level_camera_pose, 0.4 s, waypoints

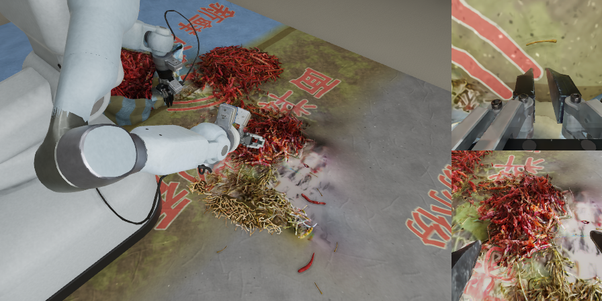R 71 764 814, 39 58 72, 88 0 -47, 101. L -237 954 1193, 0 100 1, -67 0 -74, 14. Camera 990, 0 72 70, 100 0 0
R518691454539558572588500453101 L441738548500600501433500426014

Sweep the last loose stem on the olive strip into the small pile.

L442743548500600500430500429014
